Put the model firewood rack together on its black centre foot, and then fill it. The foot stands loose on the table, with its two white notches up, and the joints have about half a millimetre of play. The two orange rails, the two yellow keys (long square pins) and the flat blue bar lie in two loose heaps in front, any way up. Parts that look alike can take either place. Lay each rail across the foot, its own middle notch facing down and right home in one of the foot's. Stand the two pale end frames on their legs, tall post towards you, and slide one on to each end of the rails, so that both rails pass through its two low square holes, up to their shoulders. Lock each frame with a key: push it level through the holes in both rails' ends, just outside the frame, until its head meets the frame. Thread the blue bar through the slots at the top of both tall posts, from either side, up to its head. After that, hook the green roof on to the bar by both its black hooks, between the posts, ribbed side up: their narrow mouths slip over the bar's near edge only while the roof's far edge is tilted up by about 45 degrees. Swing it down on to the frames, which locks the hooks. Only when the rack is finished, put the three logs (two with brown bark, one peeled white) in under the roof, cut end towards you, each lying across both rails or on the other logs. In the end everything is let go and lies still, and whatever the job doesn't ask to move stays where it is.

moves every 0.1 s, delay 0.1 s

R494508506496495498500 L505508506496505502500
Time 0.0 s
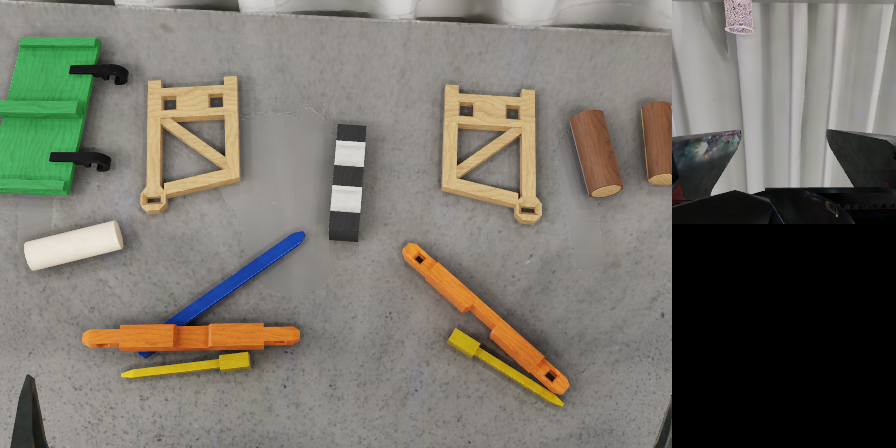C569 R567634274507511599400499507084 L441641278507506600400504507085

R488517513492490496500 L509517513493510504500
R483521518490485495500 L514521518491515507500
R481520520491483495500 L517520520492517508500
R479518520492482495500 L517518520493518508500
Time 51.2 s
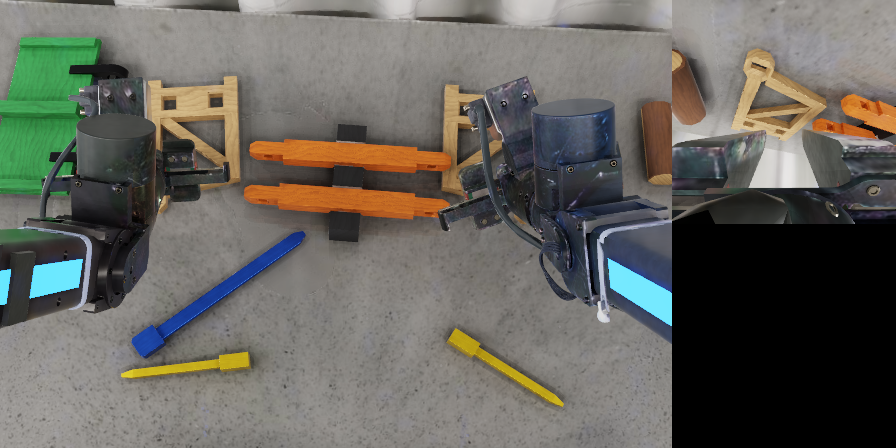C569 R543693341489580560404507473035 L452705345497569573400501495036

R517506509507519504500 L498500501
R515504508506516503500
R511501507504510502500
R510500506504509501500
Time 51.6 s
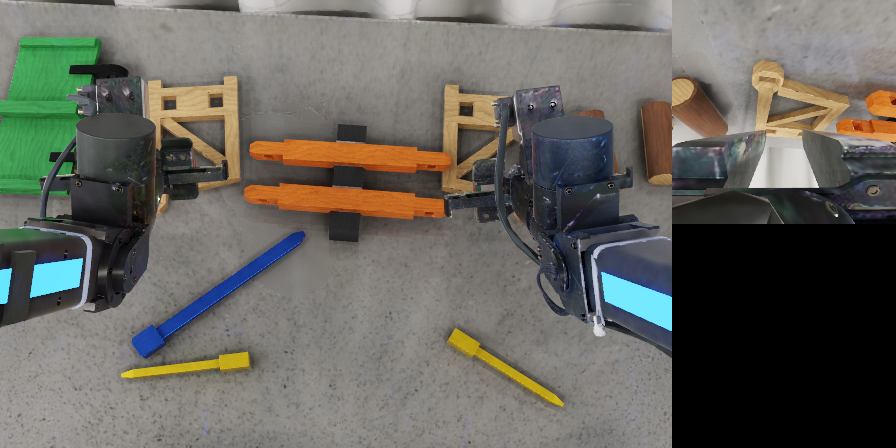C569 R547695343497576565400503492035 L451704345496568573400500494036

R511502505504510501500
R511503505504511501500
R511504505504511501500
R510503505504511501500
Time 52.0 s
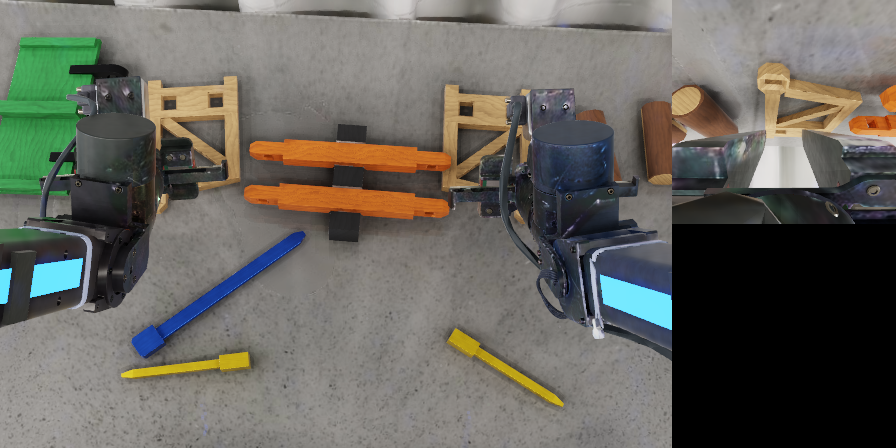C569 R550696343501575567400501501035 L451704345496568573400500494036

R507501504503507501500
R505499503503504500500
R504499503502503499500
R504499503502503499500
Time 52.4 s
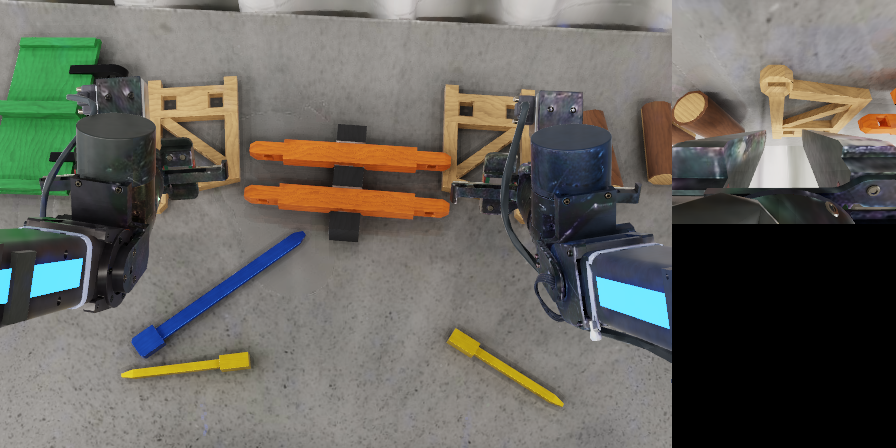C569 R551697343504573568400499507035 L451704345496568573400500494036

R504499503502503499500
R504500502502502499500
R503500502
hold
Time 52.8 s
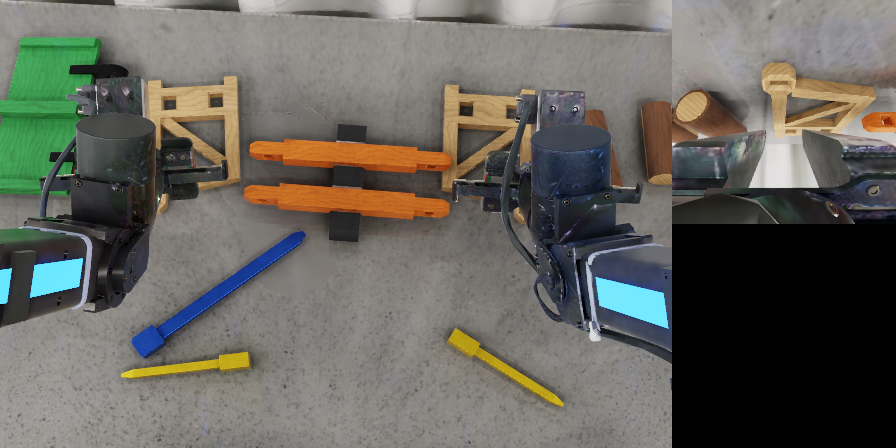C569 R552697344506573569400500508035 L451704345496568573400500494036

hold
hold
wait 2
R501505503 L500506503
R501510505 L500511506
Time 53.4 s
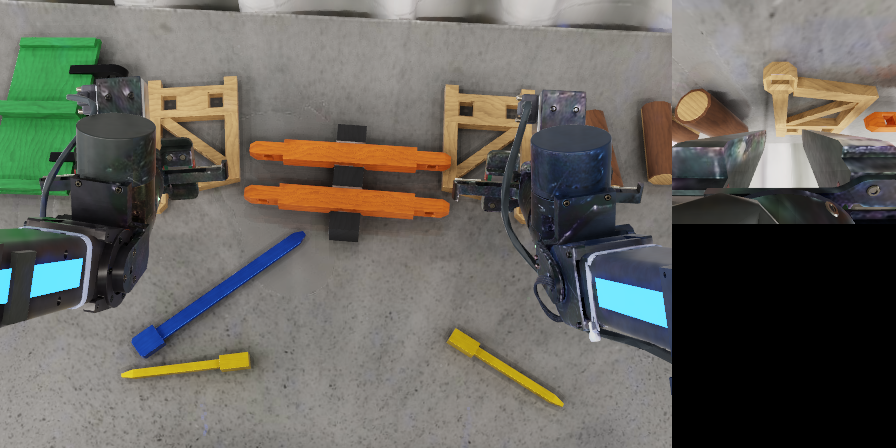C569 R552697344506572569400500509035 L451705345496568573400500494036

R500511506 L500511507
R500506505 L499505505
R500504504 L499503505
R500505504 L499504505
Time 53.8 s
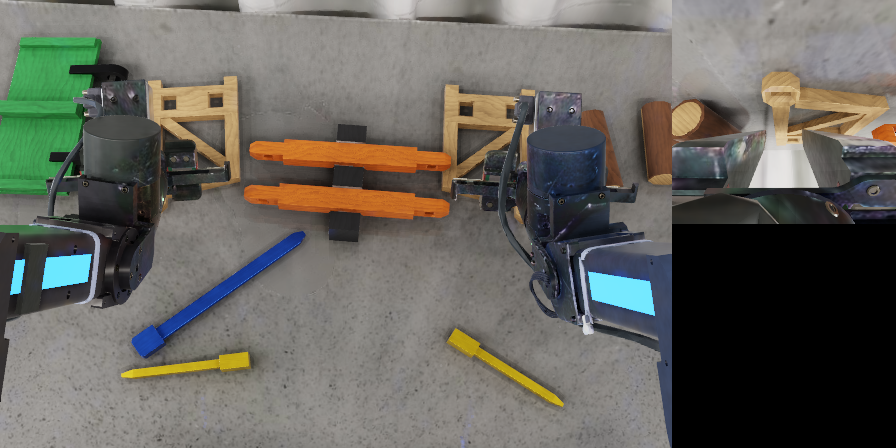C569 R552701346506572569400500509035 L451709346496569573400500494036

R500506504 L500506505
R500506504 L500506506
R500506505 L500506506
R500504503 L500503504
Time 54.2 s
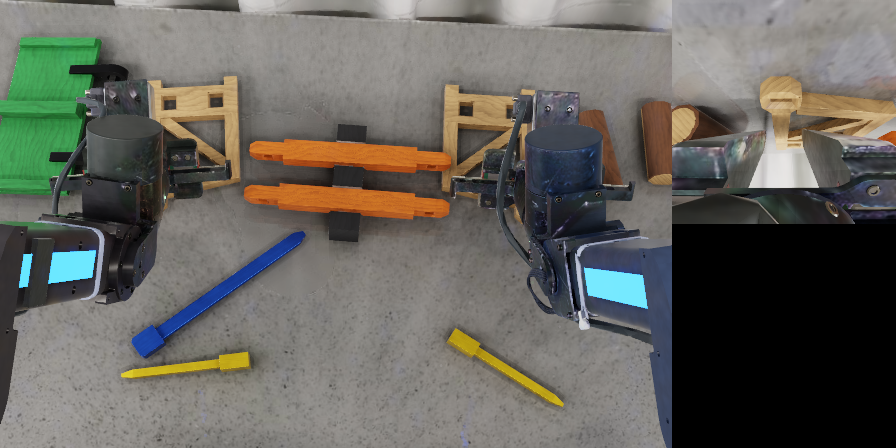C569 R552703347507572569400500509035 L451711348495569573400500494036

R500502501 L500501502
L501499502
L501499502
L500499502
hold
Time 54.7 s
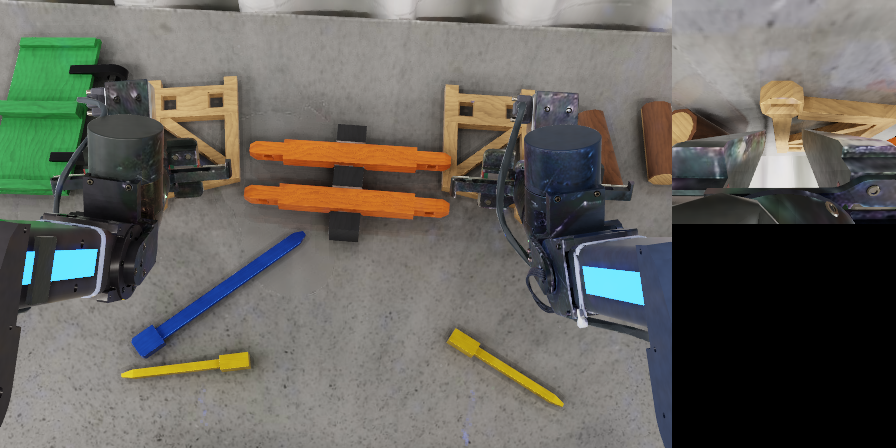C569 R552704348507572569400500510035 L451712348495568573400500494036

hold
hold
hold
hold
R499500500500500500464 L500500500500499500465
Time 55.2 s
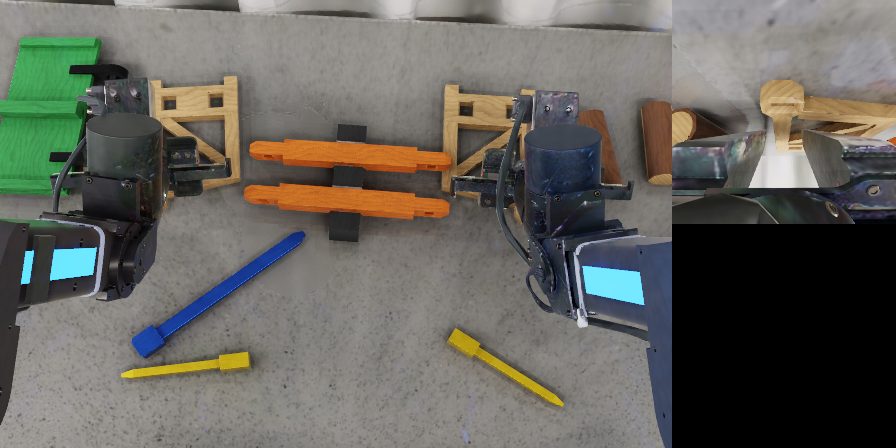C569 R552704348507572569400500509035 L451712349496568573400500494036

R499500500500500500464 L500500500500499500465
R499500500500500501478 L500500500500499500479
R499500500500500501486 L500500500500500500488
R499500500500500501486 L500500500500500500488
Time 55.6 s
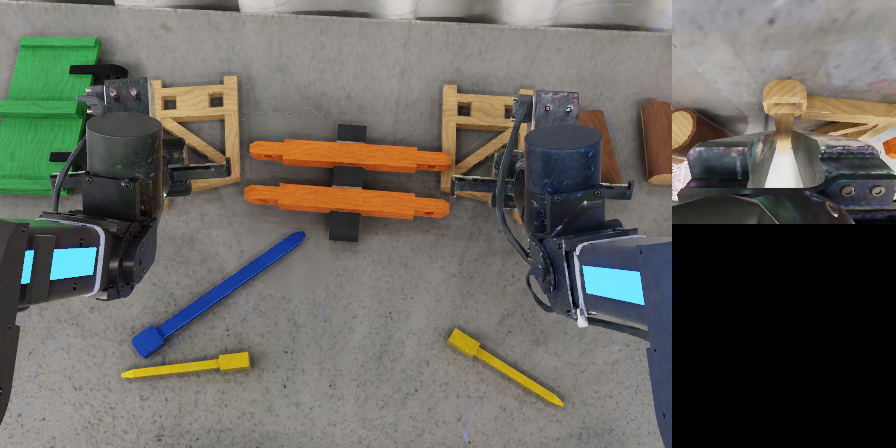C569 R552704348507572569400500509014 L451712349496568573400500494014

R499500500500500500486 L500500500500500500488
R505494500 L500489499499499499490
R511489499 L500479499498498498490
R512481496498502502490 L499470498495495495490
R509475495497505504490 L499469497492492491490
R503476492493508508490 L499474495489490488490
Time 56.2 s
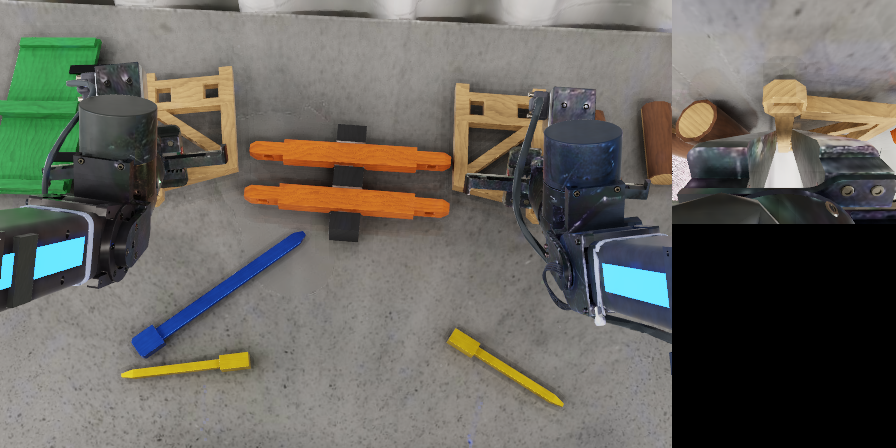C569 R556700347506574567401499511014 L451705348495572569401503490014

R501480488490510511490 L498478494487489486490
R501484485489512513490 L499482492486488486490
R501485486489513514490 L501484491486487486490
R499486487488513514490 L503486491486487485490
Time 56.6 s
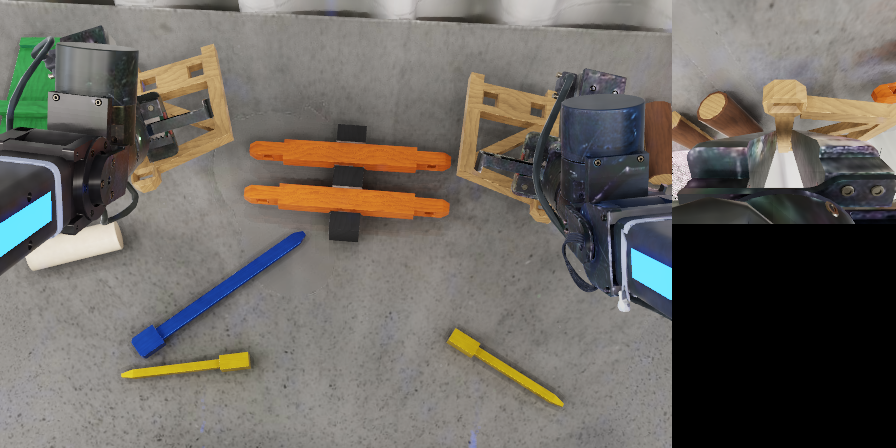C569 R556694343503581558404487523014 L451696346498582557405516474014

R498487487488513513490 L503487490486488485490
R497488486488513513490 L502489490486488485490
R497489486488513513490 L503492490486488486490
R497489488488513513490 L505496489485487486490
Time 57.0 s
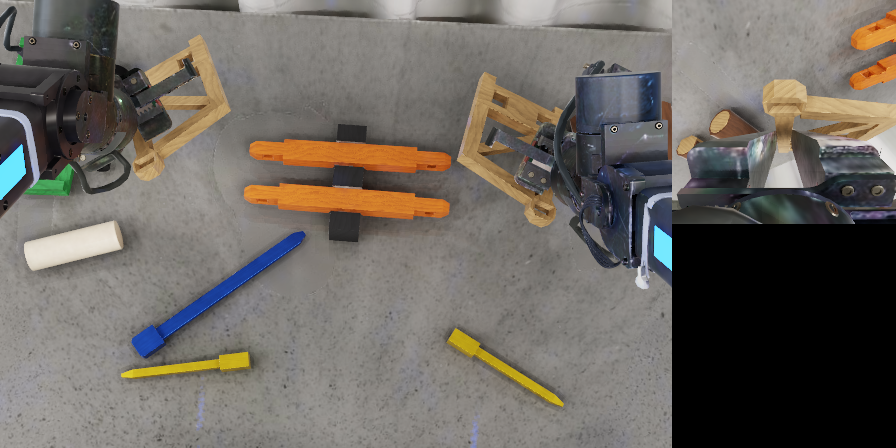C569 R555690338497589545412476540014 L454691343506590543414527457014

R496490489488513513490 L506497489485487486490
R495491488488513513490 L507498489485488485490
R495492488488513513490 L507498489486488485490
R495493488488513513490 L507499488485488486490
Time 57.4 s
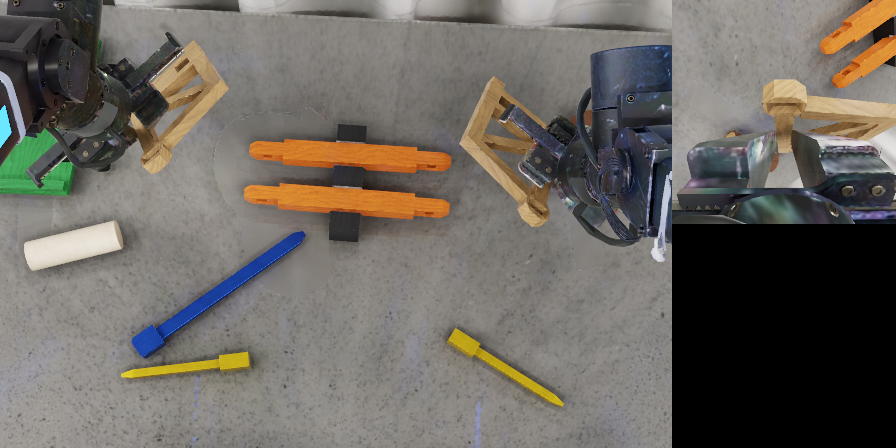C569 R553688334487594533424470557014 L457689341516594529427531439014

R494494489488513513490 L508499488485488486490
R493497489487513513490 L510501488485488486490
R492498489487513513490 L510501488485487485490
R492498490487513513490 L511502488485487485490
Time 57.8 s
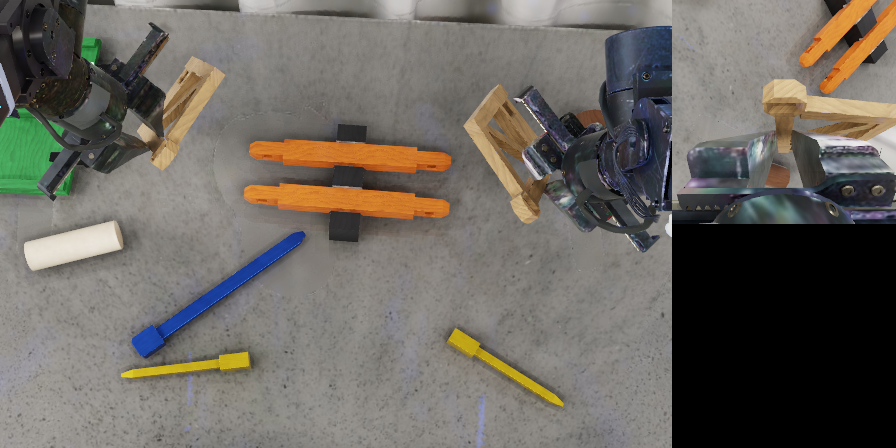C569 R550686331475594522440467573014 L461688338529594516443530424014

R492498491487513513490 L511501489485487485490
R492499491487513513490 L512501489485488486490
R491500491487512513490 L513501488485488486490
R491500492487512513490 L514501488485488485490
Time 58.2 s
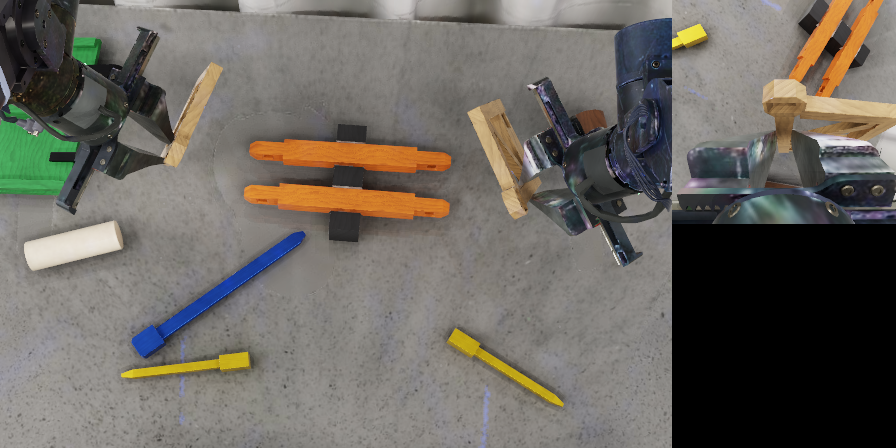C569 R547686328462592513457470585014 L465688335543590506461525411014

R490500492487513513490 L515501488485487485490
R490500493487513513490 L516501488485487485490
R490500494487513513490 L516500488485488485490
R490500495487512513490 L517502488486488485490
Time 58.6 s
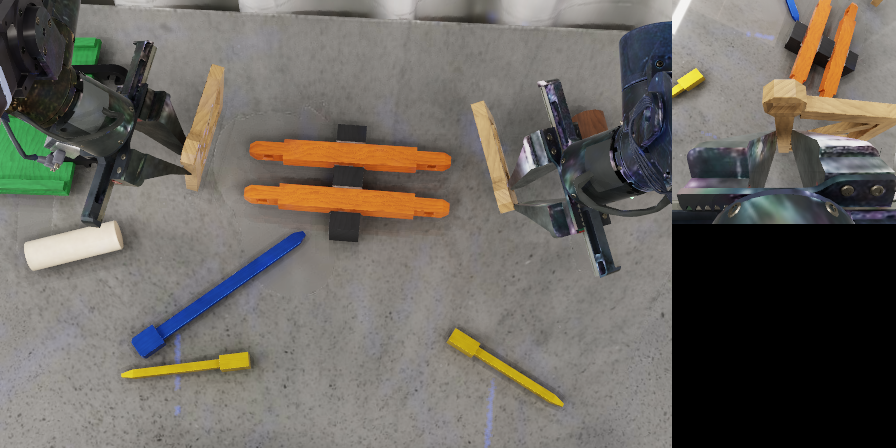C569 R543687326449586507476477594014 L471688333557582500479515403014

R491500495489510511490 L515501488487489487490
R493499495491508509490 L513500492490492490490
R493499496491508509490 L508497496494495493490
R493500497490509510490 L504498496497498496490
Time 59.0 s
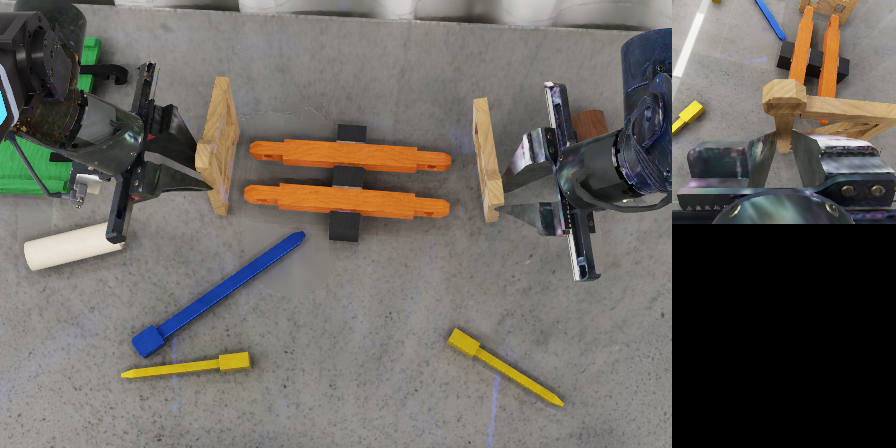C569 R539687325439579505490486598014 L475688331567574497492504400014

R493501497491508509490 L502499496498499498490
R493500498491508508490 L501497497
R493500499491508509490 L501496498
R492501499491508509490 L501496497
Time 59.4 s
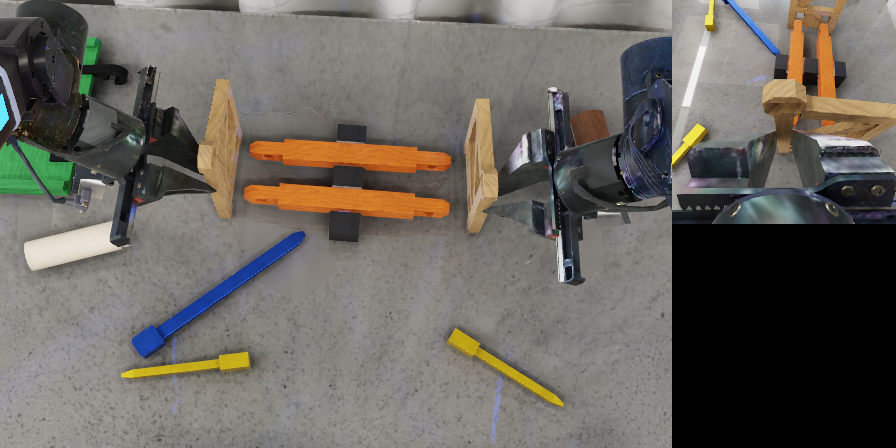C569 R537688324431572504501496600014 L476689330568573497493503400014

R495500499494506506490 L501496497
R498499499497503503490 L501497499
R499499498
R500499497
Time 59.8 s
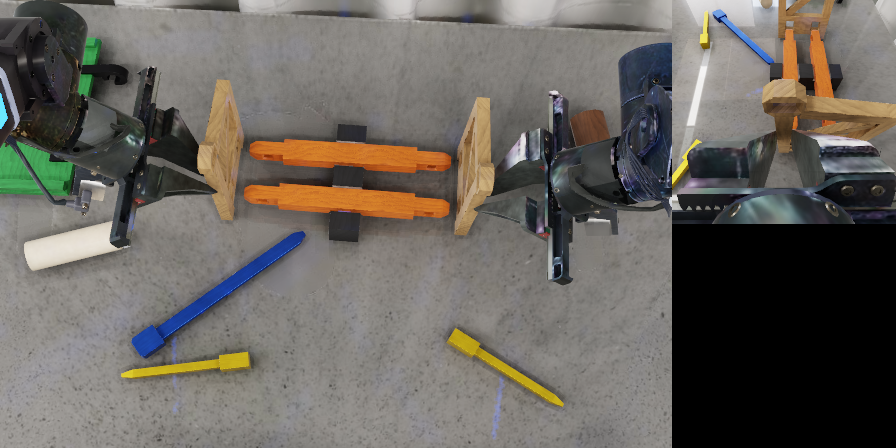C569 R535689325427568505507501600014 L476688330569572497493502400014

R500499497
R500499497
R500499498
R500499499
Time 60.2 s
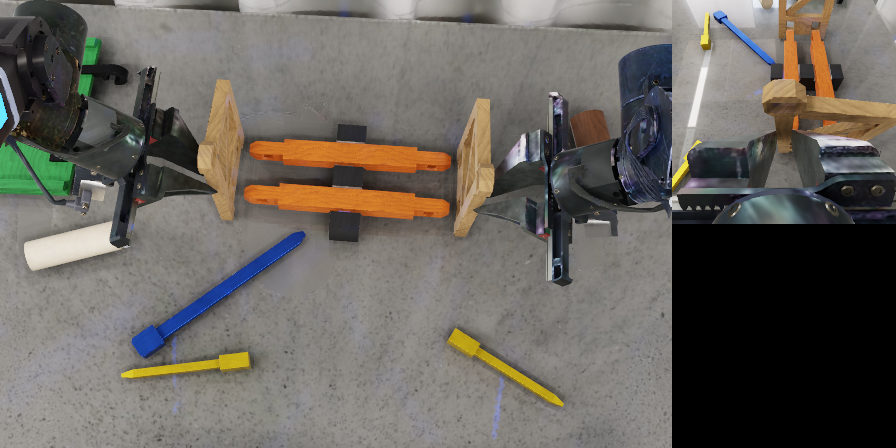C569 R535689324426568504507501600014 L476687330569572497493502400014

hold
hold
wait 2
R497500500499500499490 L503502499
R494502500 L505503498
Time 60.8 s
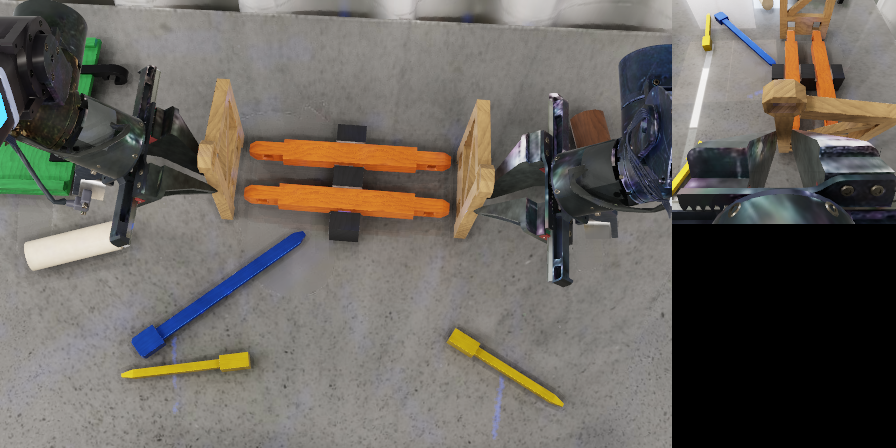C569 R535689324426567504507502600014 L476687330569572497493502400014

R490503500 L508503498
R489503501 L511502499
R489503501 L511501499
R489503501 L511501499
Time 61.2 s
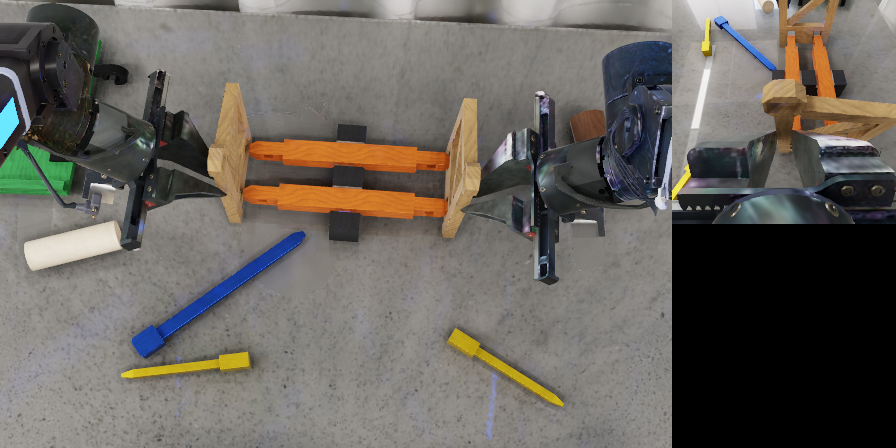C569 R531688324426567503507503600014 L479688329569572497493502400014

R488503501 L511500499
R487502501 L512500499
R487502501 L513500499
R489501501 L513500499
